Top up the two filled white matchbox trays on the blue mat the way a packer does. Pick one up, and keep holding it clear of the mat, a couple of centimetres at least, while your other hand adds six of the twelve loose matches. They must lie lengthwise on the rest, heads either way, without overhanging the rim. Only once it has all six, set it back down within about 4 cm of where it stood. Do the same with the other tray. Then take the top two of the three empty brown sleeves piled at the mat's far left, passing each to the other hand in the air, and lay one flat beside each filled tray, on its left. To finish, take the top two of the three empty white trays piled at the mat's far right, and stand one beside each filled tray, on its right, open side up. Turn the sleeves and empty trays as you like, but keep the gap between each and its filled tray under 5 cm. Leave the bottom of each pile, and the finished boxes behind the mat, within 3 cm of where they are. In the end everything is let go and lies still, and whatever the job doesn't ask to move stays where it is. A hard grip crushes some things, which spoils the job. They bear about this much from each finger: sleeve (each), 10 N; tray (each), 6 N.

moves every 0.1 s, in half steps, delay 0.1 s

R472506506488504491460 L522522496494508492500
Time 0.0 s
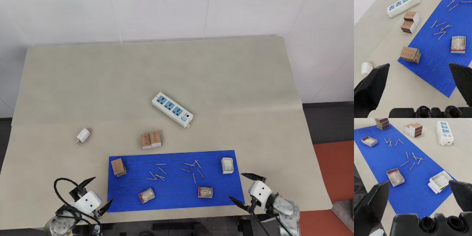C564 R551730304426546550552491585082e580715236 L446723298545556570563536431082e433713224

R444514511479508481460 L542544494488514484500
R448514506480506483460 L540540493488514484500
R445520503474506482460 L545542494490516483465
R440522507471508481470 L551546492487518479465
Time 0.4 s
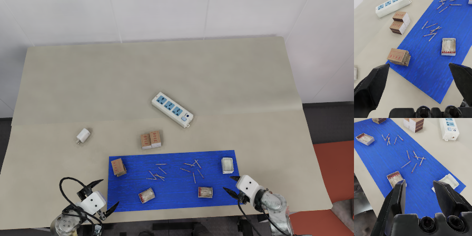C564 R544731307433556548554493584030e580713241 L451729297553556564561527425076e435715225

R446518505476506481486 L548542494489516481478
R450534497470508480500 L547546493487518482495
R452536498471510481500 L547546493489518481500
R450530502474508482500 L547546493489518481500
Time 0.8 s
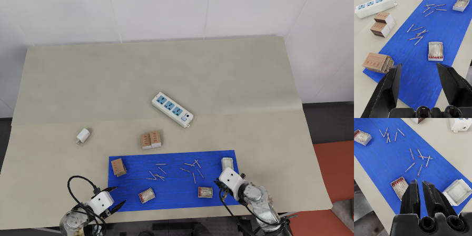C564 R534733309441569543557497582007e578713253 L459736296565553554556515419048e436718226

R472530493478506487500 L531532495492512489500
R492520493486502491500 L524526495494510492500
R502510496494502495500 L522524496495510494500
L523522498496510491500
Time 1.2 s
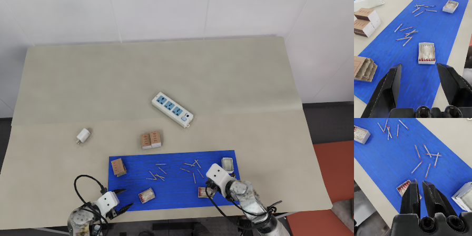C564 R529737309447577537559502581007e573714261 L464743295572551547552506415048e438720228

L520520497495508494500
R496498501 L516516498496508495500
Re508488501 L516514498496508495500
Re510486500 L514512499498506494500
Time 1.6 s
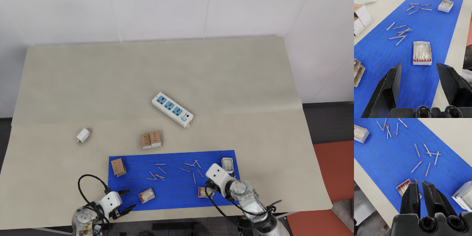C564 R529737309448577537559502580007e573713261 L467746295576549543549502413048e439722230

L516512498498506494500
L514510499499506496500
R502500503 L510504500
L507500500
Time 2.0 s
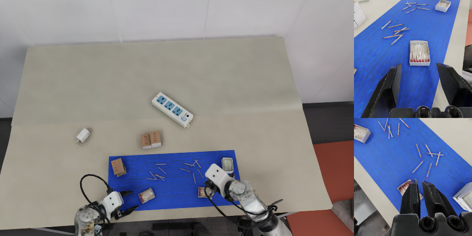C564 R528737308448577536559502581007e574712262 L469749295578548541547499412048e440723231

L506498501
L506496501
L506496501
L506496501
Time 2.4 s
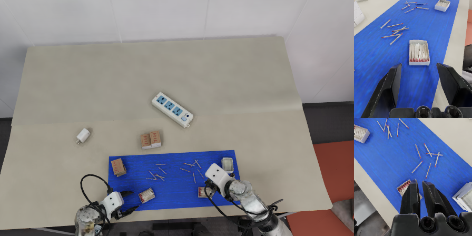C564 R529737309448577536559502581007e574712262 L469749295578548540547498411048e440723231

L506496501
L504498502
hold
hold
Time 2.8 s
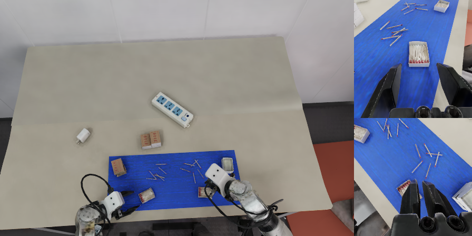C564 R529737309448577536559502581007e575712262 L469748295579547540546499411048e440723231

hold
hold
L507508502
L515514507
L518518507
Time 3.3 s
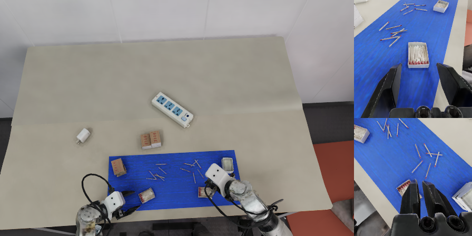C564 R529737309448577536559502581007e575712262 L470749295579547539545499411048e440723232

L515518507
L511514505
L509514506
L506514505
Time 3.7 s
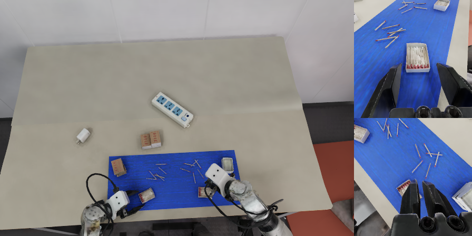C564 R529737309448577536559502581007e575712262 L473751296579547539545499411048e442725233

L506516505
L504512502500500500495
L503508500500500500495
L500504500500500500495
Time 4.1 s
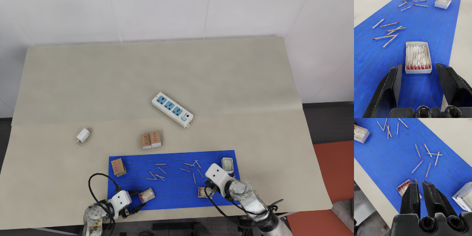C564 R529737309448577536559502581007e575712262 L474753296579547539545499411045e443726233

L501502502500498500495
L498502501498498501495
L498502501500498500495
L500500500500500500495
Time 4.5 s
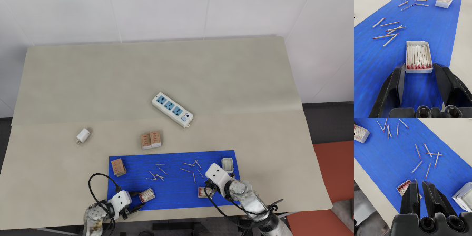C564 R529737309448577536559502581007e575712262 L474754296579547539545498411038e443726233

L500500500500500500495
L500500500500500500495
hold
hold
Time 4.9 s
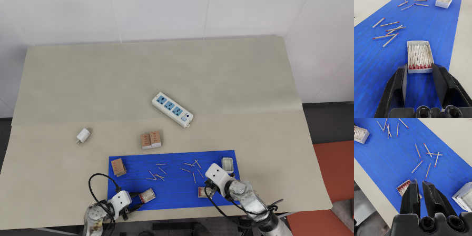C564 R529737309448577536559502581007e575712262 L474754296579547539545499411032e443726234

hold
L507482500500514500495
L514464502500528500495
L532456504498540501495
L547456503498544497509
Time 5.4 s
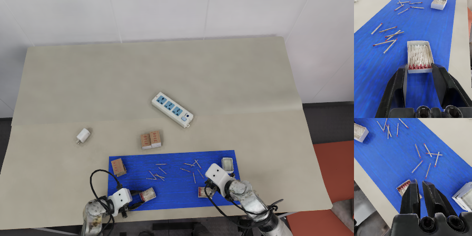C564 R529737309448577536559502581007e575712262 L475750297582548532536500407031e442725237

L543472498495534496500
L532484496495524496500
L522492496496516498500e489486523
L518492501499514498500e488482521
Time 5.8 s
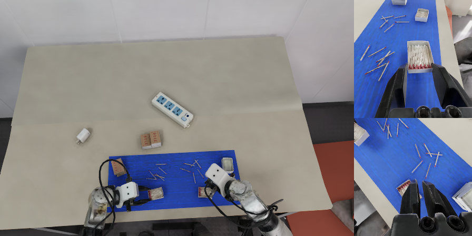C564 R529737309448577536559502581007e575712262 L482746298586548515517499401031e441723245

L517492500500512497500
L521490502499510496500
L517490503500510497500
L512492503500508497500
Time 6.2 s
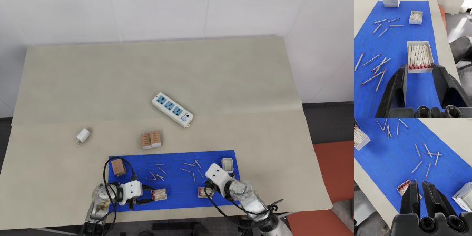C564 R529737309448577536559502581007e575712262 L485745298587549508510499400031e440721248

L507494502
L502494503e492490506
L502494503e492490506
L502494503
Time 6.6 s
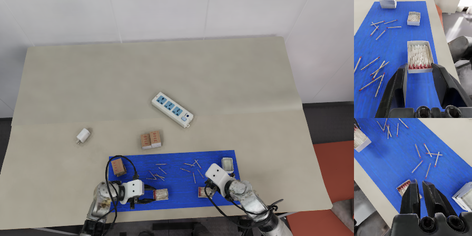C564 R529737309448577536559502581007e575712262 L486745297587549505507498400031e440721250

L504492505
L498494504
L500496503
L498498501
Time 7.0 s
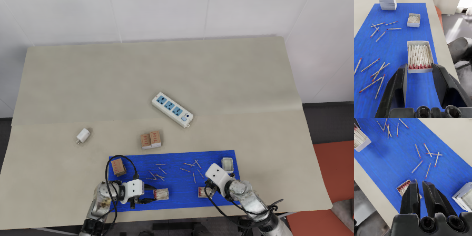C564 R529737309448577536559502581007e575712262 L486744297588548505506498400031e439720250

L498498501
hold
hold
hold
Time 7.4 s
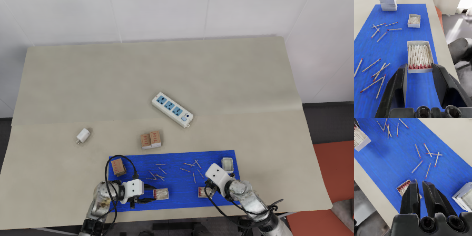C564 R529737309448577536559502581007e574711262 L486744298588547505507499400031e439720250

R483512517499492498506
R466526535496482495506
R456540545496476491500
R460546540495478489500
R466544532494482492500
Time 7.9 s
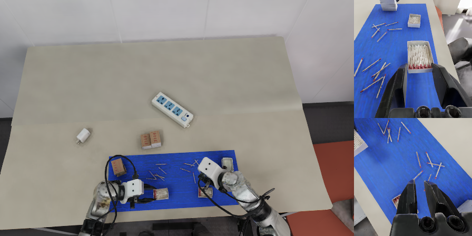C564 R523740315447579530551501586012e571709268 L486744298588547505507499400031e439720250

R484530522495488494500
R489526518498490494500
R486522515499490496500
R482520516500490497500
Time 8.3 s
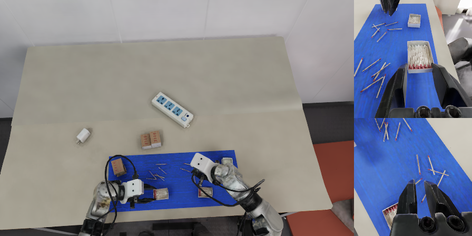C564 R519746319447582524544502590012e567708273 L486744298588547505507499400031e439720250

R488516514500492497500
R488514511500492497500
R488510511500492497500
R488510511500492497500
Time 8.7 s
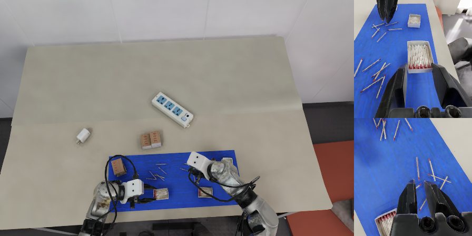C564 R517749321448583521540502592012e564709275 L486744298588547505507499400031e439720250

R488510511500494497500
R489508508
R492504506
R494498505
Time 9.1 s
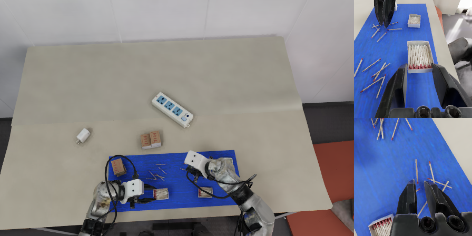C564 R516751322448584519538502593012e562708276 L486744298588547505507499400031e439720250

R495496504
R494496502
R494496502
R494496502
R496496501
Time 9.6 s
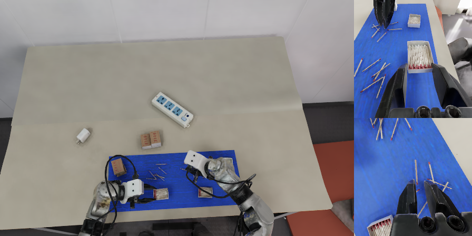C564 R516751322448584519538502593012e561709276 L486744298588547505507499400031e439720250

R497498500
R498498501
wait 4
R491506502498498501500
R485512503
R482514503
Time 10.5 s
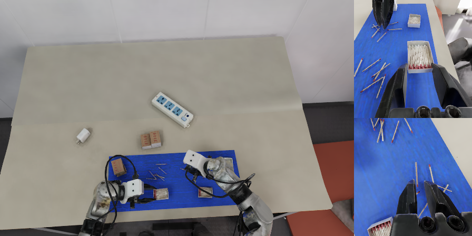C564 R514751323448583519537502593012e560709277 L486744298588547505507499400031e439720250

R491516502
R494516502
R497512502
R502516499
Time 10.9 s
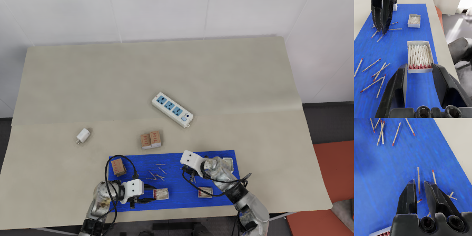C564 R512753323447583518536503593012e558710277 L486744298588547505507499400031e439720250

R505516496
R504514495502498499495
R505510496502498499495
R504508495499500498495
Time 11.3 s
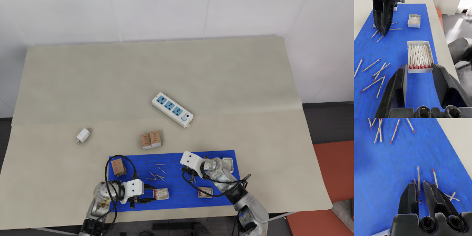C564 R512755323447583518535502593008e558710277 L486744298588547505507499400031e439720250

R504508495499500498495
R504508495
R504508495
R504508495
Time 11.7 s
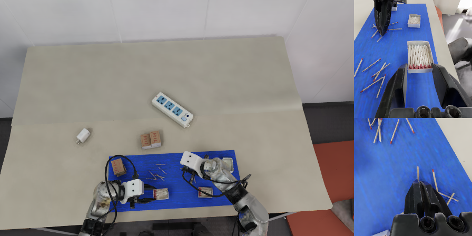C564 R512755323447583519535501594001e558710277 L486744298588547505507499400031e439720250

R504508495
R504508495
R504506495
R504506495
R502506496
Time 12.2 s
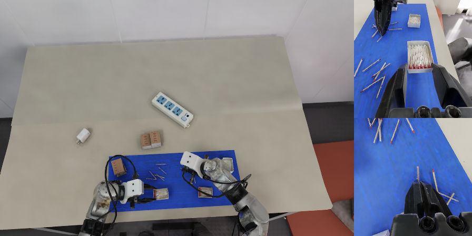C564 R512755323447583519535500594001e558710277 L486744298588547505507499400031e439720250

R502506496
R503506498
R503504498
R502504496
R502504496
R502504496
R503504498
R503504498
R502504496
R495478496497496500500
R489452495499490498500
R469430478503476500500
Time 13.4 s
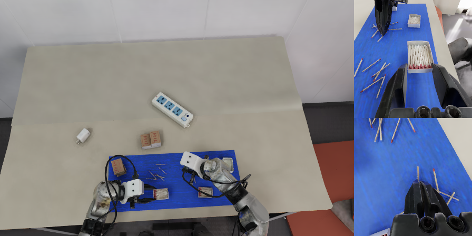C564 R513755322449584518534501594001e558710277 L486744298588547505507499400031e439720250

R443410470509462506500
R429422458509456506500
R434442457508460504500
R442456461507468502500
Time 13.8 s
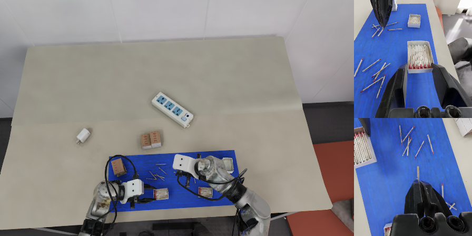C564 R505744317447584509516499599001e558705280 L486744298588547505507499400031e439720250

R457466475505478504500
R461474481506482505500
R465480483506482505500
R463478483506482505500
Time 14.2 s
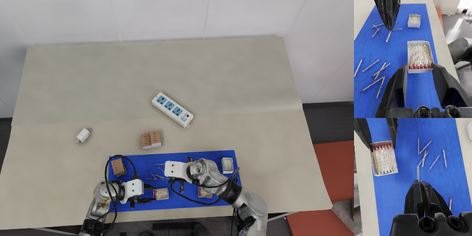C564 R499742311447584503503498600001e556704281 L486744298588547505507499400031e439720250

R466478488506484505500
R471478491506486505500
R474480492506488505500
R475478493506488505500
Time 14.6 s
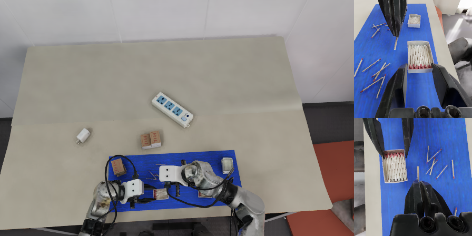C564 R495741308446584499496498600001e554704282 L486744298588547505507499400031e439720250

R472478493506488505500
R474478495506490505500
R478480497506492505500
R484482502506494505500
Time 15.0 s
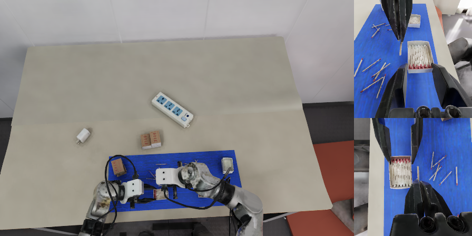C564 R493741306446584497491498600001e553703282 L486744298588547505507499400031e439720250

R489482505506496505500
R489480505506496505500
R488480507506496505500
R490482507506498505500
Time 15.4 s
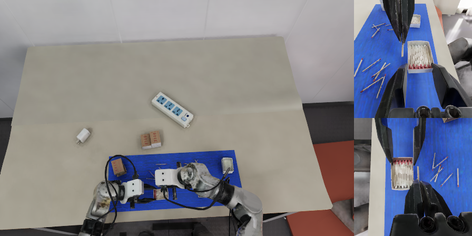C564 R492741306446584497490497599001e553703283 L486744298588547505507499400031e439720250

R492486506504498505500
R494488505
R497494502
hold
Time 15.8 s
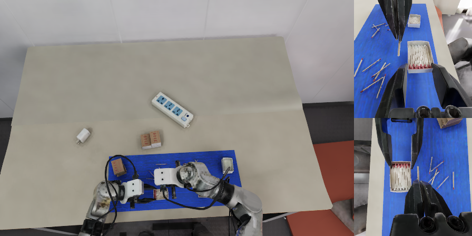C564 R491739306445583498489495599001e552703283 L486744298588547505507499400031e439720250

hold
hold
R497504482
R497508470
R497510462
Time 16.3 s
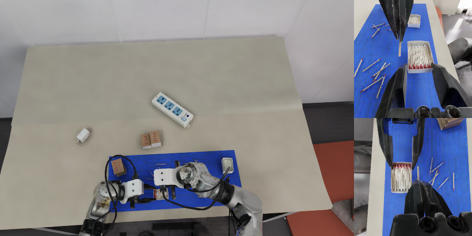C564 R491739305444583498489495599001e553703283 L486744298588547505507499400031e439720250

R497508470500502500500
R499508476
R499508478
R497510480
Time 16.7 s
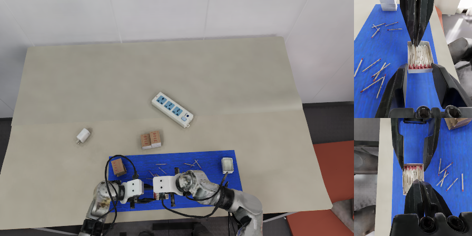C564 R491740300444583499489494599001e553706281 L486744298588547505507499400031e439720250

R499510481
R499508486
R501510487
R500514490
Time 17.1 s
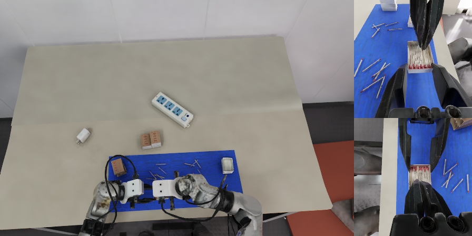C564 R490741298444583499490494599001e553707281 L486744298588547505507499400031e439720250

R500514490497502500508
R501510492499500498508
R501506494499500498506
R502506496
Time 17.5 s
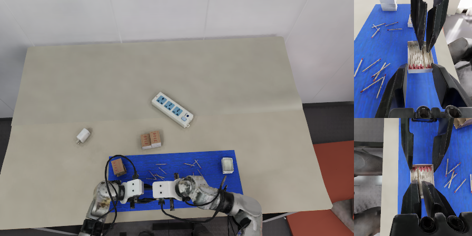C564 R490742297444583499490494599005e553708280 L486744298588547505507499400031e439720250

R502506496
R502506496
R502504496
hold
